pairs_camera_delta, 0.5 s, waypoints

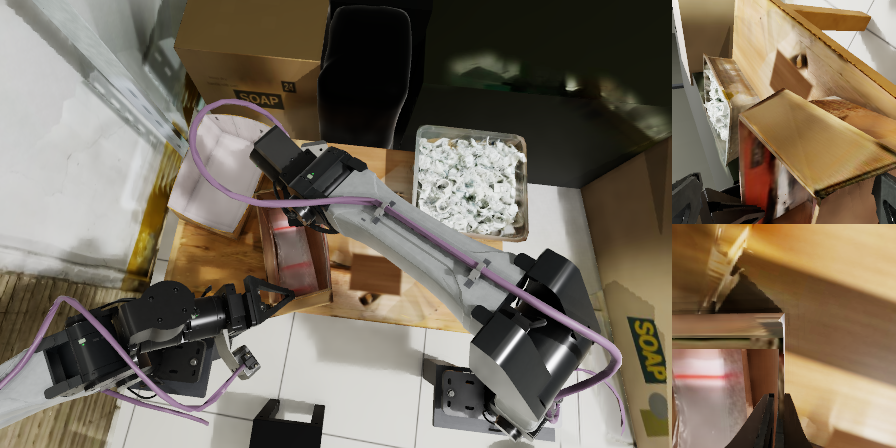R -34 -35 631, -6 0 100, 98 -17 6, 2. L -99 127 561, 82 -5 58, -51 40 76, 89. Camera 701, 0 -26 -97

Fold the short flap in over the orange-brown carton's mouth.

R: position x=+3 y=+0 z=+1 rotation rx=+0.0 ry=+0.6 rz=+1.0 grip=-2 | L: position x=+9 y=+14 z=-33 rotation rx=+0.6 ry=-1.4 rz=-5.3 grip=+1
